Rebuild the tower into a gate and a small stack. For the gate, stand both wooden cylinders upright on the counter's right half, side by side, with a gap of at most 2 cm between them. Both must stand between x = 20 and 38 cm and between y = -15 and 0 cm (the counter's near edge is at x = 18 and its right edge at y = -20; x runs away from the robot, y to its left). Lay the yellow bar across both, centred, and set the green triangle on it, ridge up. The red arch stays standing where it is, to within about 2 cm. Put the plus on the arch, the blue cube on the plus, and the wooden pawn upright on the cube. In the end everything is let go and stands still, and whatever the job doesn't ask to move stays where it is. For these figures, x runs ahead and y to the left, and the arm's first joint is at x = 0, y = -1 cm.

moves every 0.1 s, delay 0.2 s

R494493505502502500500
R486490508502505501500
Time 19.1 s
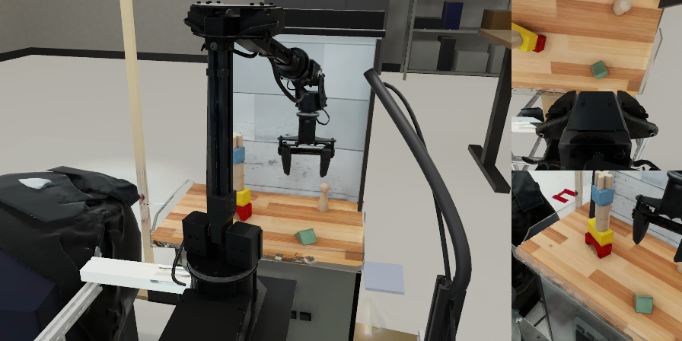C523 R522579432499599488401501512056

R476483514503508501500
R469477518504510501500
R462477522502512501494
R456478526501514501494
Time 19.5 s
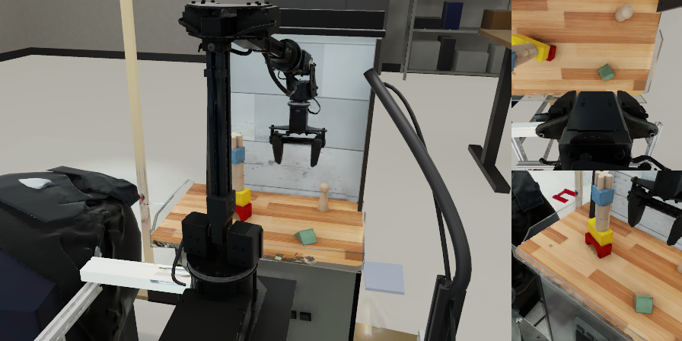C523 R515573437499600492403501524056

R452482529501513500500
R450488530501512500500
R458498526502510499500
R468510522501507498500
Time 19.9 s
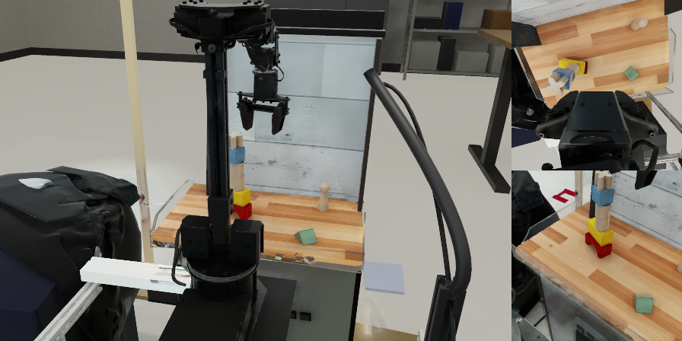C523 R495561449499600502412499547051

R482513511500504498500
R492512503500501499500
R499515499498501499500
R500519498496502499500
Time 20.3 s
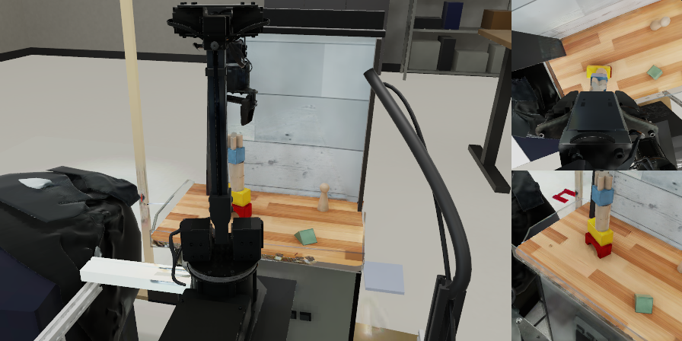C523 R488562454500600506415497552051

R501515498496501500500
R501512498496500500500
R501510499497500500500
R500510499497500500500
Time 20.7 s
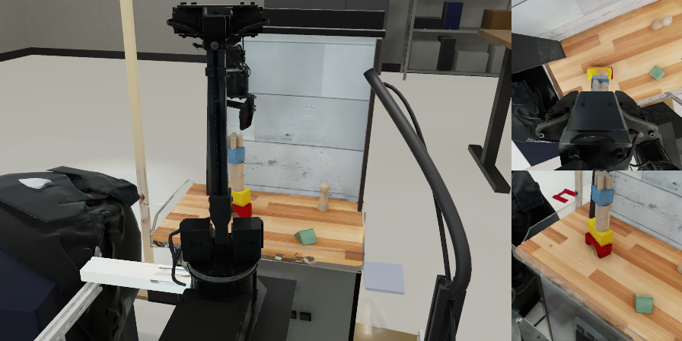C523 R488564454501600505416498553051

R501509499497500500500
R501509498496500500500
R501507498
R500504499
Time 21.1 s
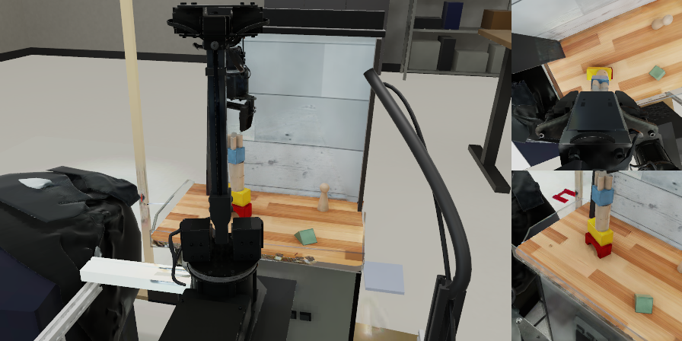C523 R488566454501600503416499554051

hold
hold
hold
hold
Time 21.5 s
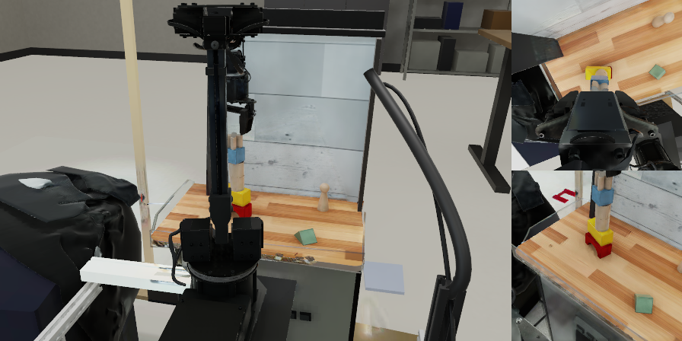C523 R488567454501600503416499554051

R502510500500502500500
R506520500501504500500
R504524500500504501500
R500522499499504502500
R501516500500503501500
R500512499
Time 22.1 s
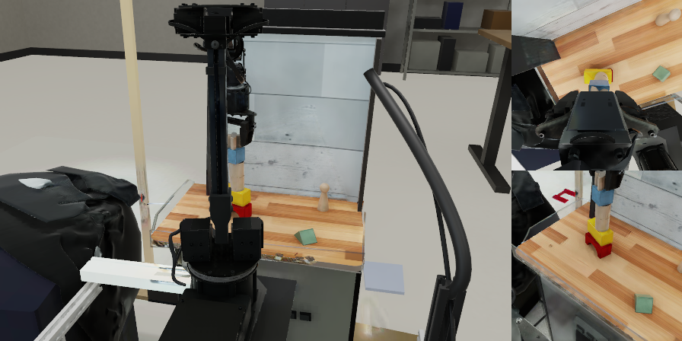C523 R489574454501600503417499556051

R500507499500502501460
R499503499499502501460
R500500501500501501463
R500500501500501501471
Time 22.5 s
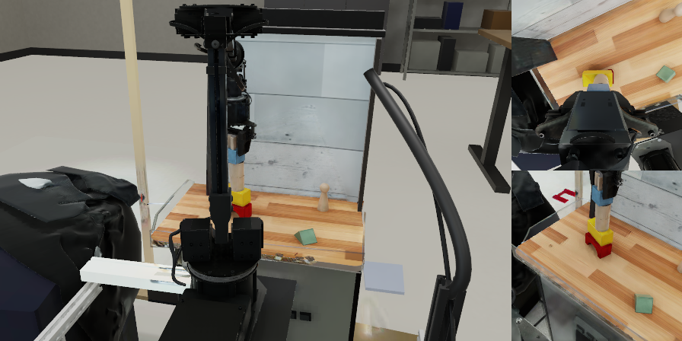C523 R489578454501600502417499556030

R500500501500501501471
R500500500500501501471
hold
hold
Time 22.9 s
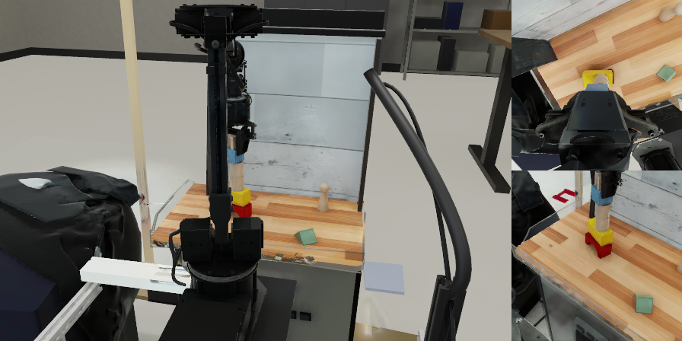C523 R489578454500600502418499557030

hold
R500493501501499500490
R500486501501497500490
R503486506501496500490
R506490511500496500490
R515493517500494500490
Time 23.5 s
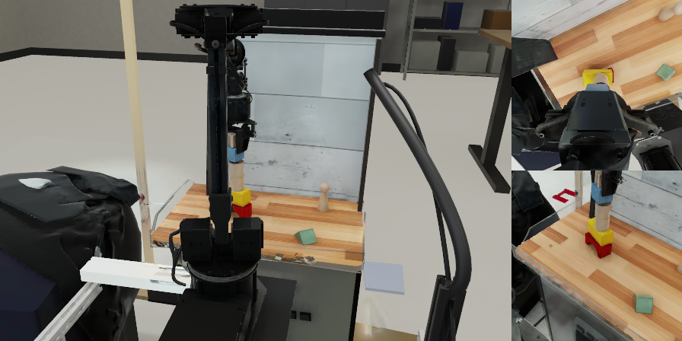C523 R489574455500600503416498555030

R524497519500493500490
R530508514500493499490
R531519507500493499490
R529537500500491500490
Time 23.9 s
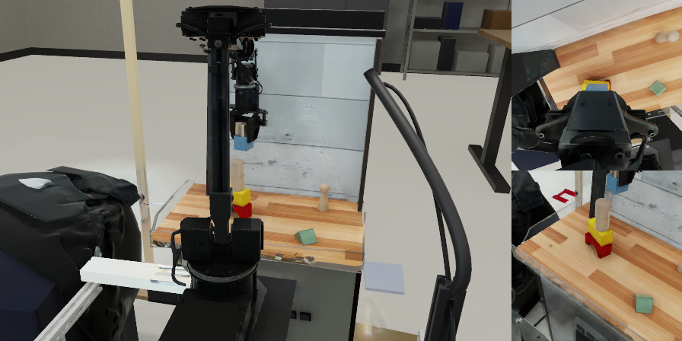C523 R496574461500600502412499547030

R527548495501488500490
R519556491498488500490
R512555492498489500490
R505543495499491500490
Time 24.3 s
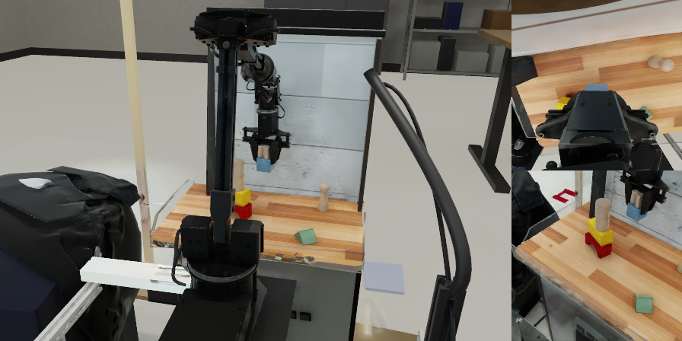C523 R507591461501600504405499532030

R501532496499493500490
R500519499500495500490
R501513499
R500505499
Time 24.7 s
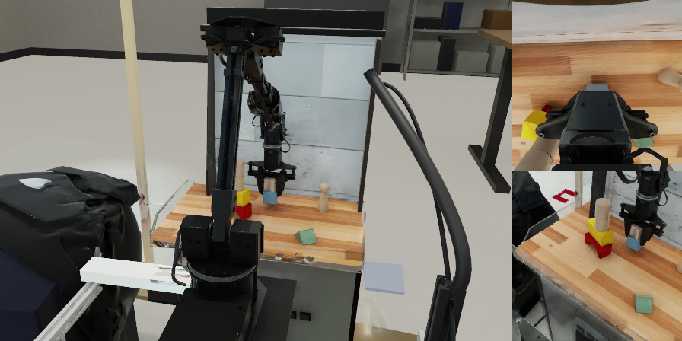C523 R508606460500600502402500522030

hold
hold
hold
hold
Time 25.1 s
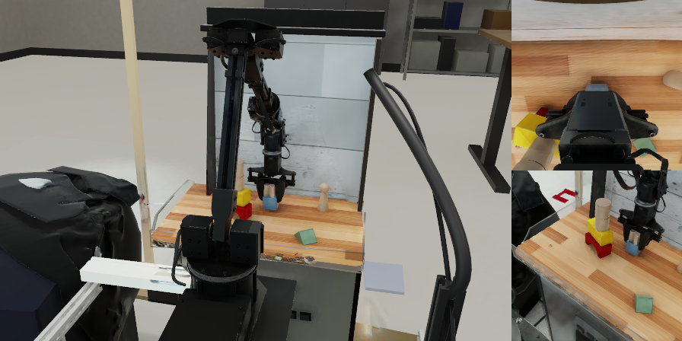C523 R508607460500600502402500521030

R500501500
R500502500
R500502500500499500521
R500502500500499500521
R500501501500500500518
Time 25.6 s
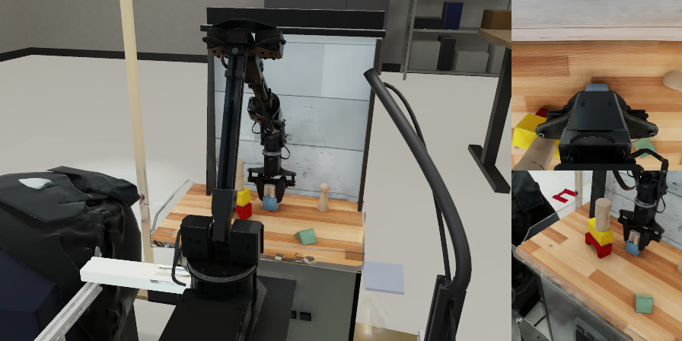C523 R508607460500600503402500521039

hold
hold
hold
hold
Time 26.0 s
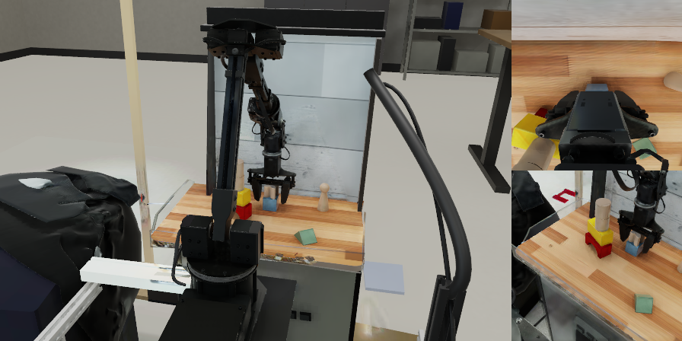C523 R508607460500600503402500521049

R501489501
R501477504502500500500
R499464504502499499500
R498455504
R493445508503500498500
R487441508503500498500
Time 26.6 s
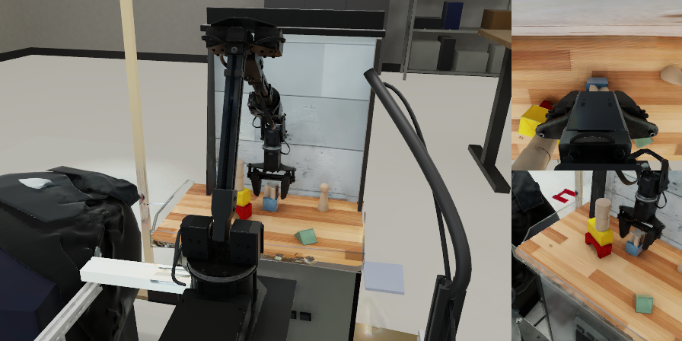C523 R507599459499600499402499521049

R478448507503499498500
R469457504503498498500
R467474496502497498500
R469486489502497499500
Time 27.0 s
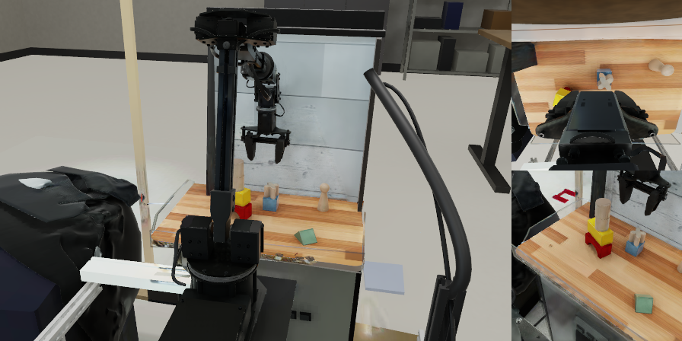C523 R501582461500600500403500523049

R476495482
R481500479
R488500486
R494499493
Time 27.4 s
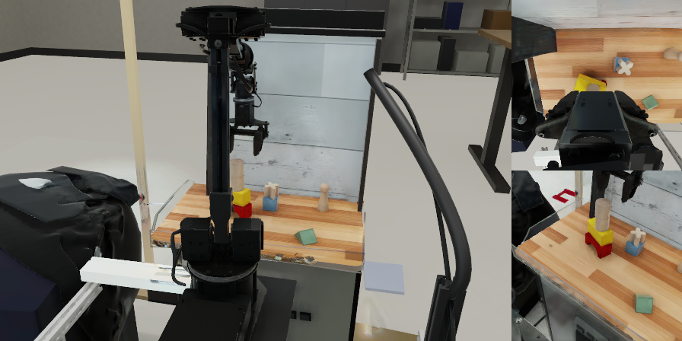C523 R492580455500600500402500522049

R497504498
R498508499500500499500
R498504499
R498501499
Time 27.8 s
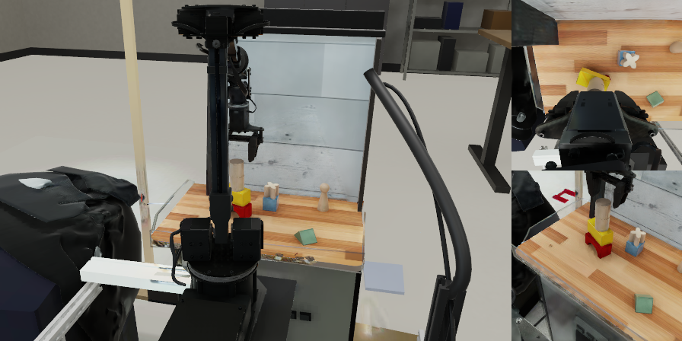C523 R491581453500600501402500522049

R498499500
R497499500
R498499500
R498498500
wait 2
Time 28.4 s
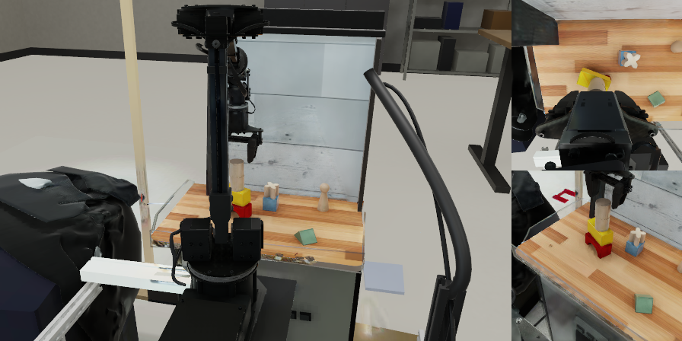C523 R490581453500600502402500521049

hold
R498509500
R498518500500501502500
R498517499
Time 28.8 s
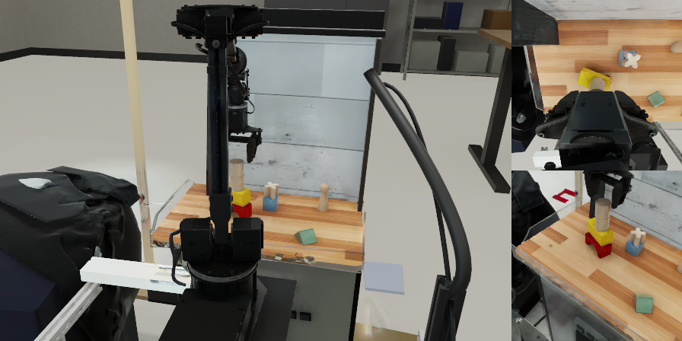C523 R490583454501600503402500521049

R500515499
R500509499498500501460
R500505499498500501460
R500502499499500501464
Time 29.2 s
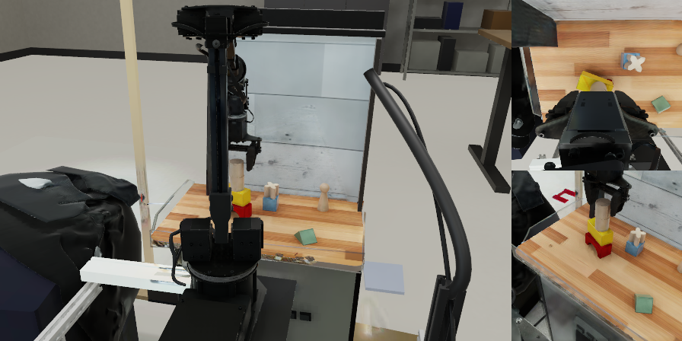C523 R490587454501600503402500521033

R499502499499500501472
R499502499499501501472
R499502500499501501472
R503493500500500500490
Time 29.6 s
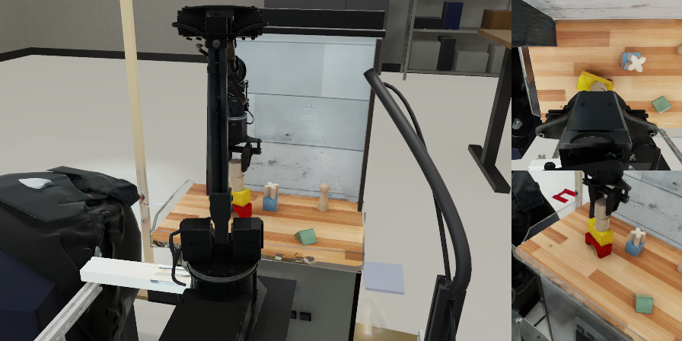C523 R490587454500600503402500521029

R507485501500499499490
R509484501
R511486501
R526493497
R539496494
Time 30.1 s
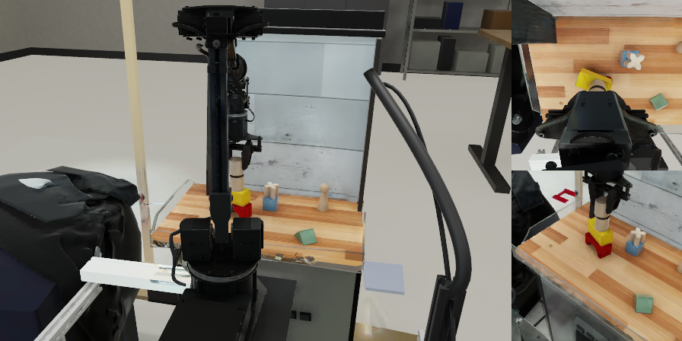C523 R491585453500600499402500520029

R551508491
R555519489500502499490
R552528488500503500490
R548533490501504501490
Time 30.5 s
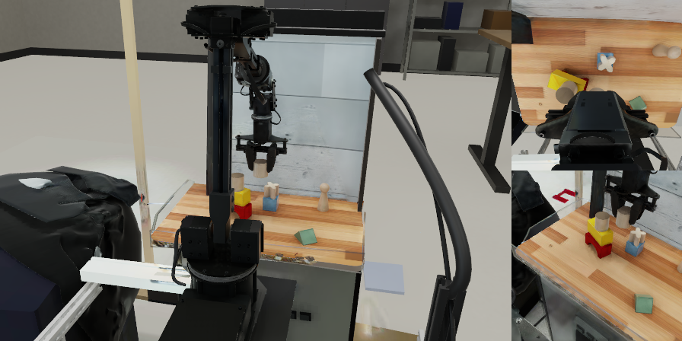C523 R510588451501600503402500518029

R540539490499503501490
R534540491499503501490
R521533493
R512526495
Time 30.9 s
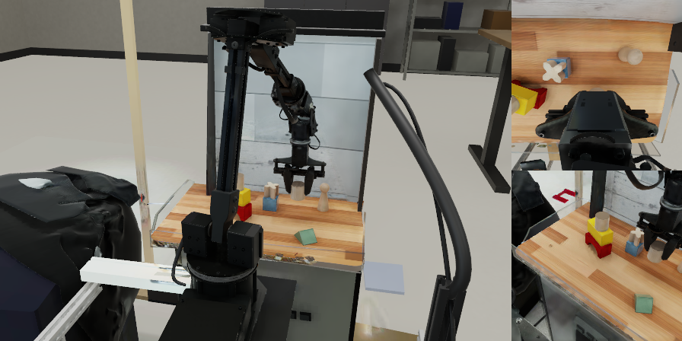C523 R524600448501600504402501520029

R506516498
R502510499
R502505499
R502502500
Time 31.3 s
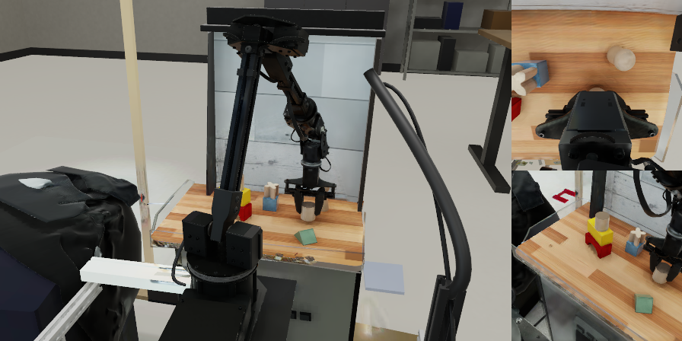C523 R526608447501600502402500521029

hold
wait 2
R502499501
hold
hold
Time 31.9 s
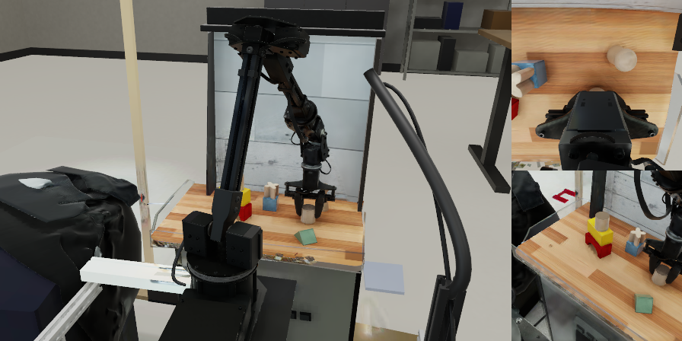C523 R527608447501600502402500521029

hold
R500502500
R500503500
R500503500500500500521
R500502499499499500521
R500502499499500500518
